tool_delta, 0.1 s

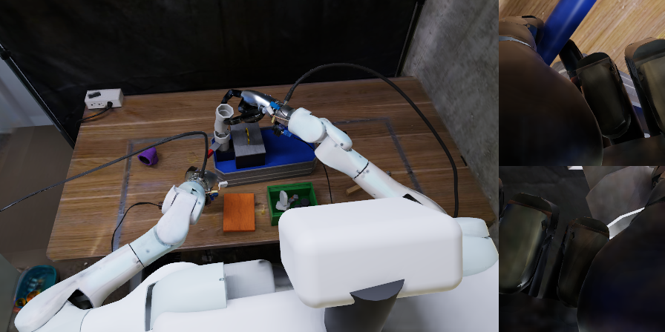R -72 756 744, -93 37 -7, 14 18 -97, 47, tips 32 -130 246, 33 -191 247, 32 -137 143, 51 -142 133, 63 -144 118. L -132 936 553, -14 99 0, -13 -2 99, 15, tips -38 153 232, -40 178 232, -17 148 143, 1 155 132, 19 160 122. Camera 1039, 0 81 59, 100 0 0

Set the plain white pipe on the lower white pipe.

R499500499500500500453t500501500i500500500l500500500 L519505529500512498485t500500500i500500500
